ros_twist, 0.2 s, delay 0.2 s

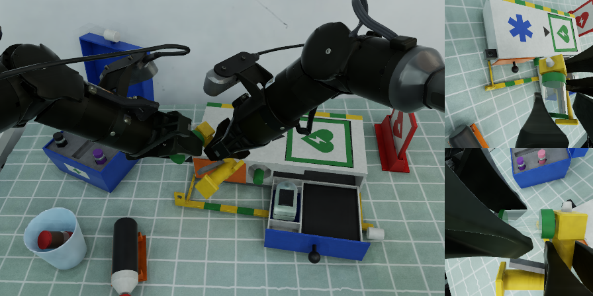R 365 47 158, 16 65 -75, 80 -52 -28, 20. L 345 94 183, 30 -58 -76, -34 -81 48, 40. Camera 10 22 557, 66 3 -75, 0 -100 -4

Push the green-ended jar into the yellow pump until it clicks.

right_twist: {linear: {x: -0.007, y: -0.046, z: -0.003}, angular: {x: -0.10, y: 0.08, z: -0.24}}
right_gripper: {position: 0.000}
left_twist: {linear: {x: -0.065, y: 0.056, z: 0.016}, angular: {x: 0.04, y: -0.20, z: 0.07}}
left_gripper: {position: 0.041}
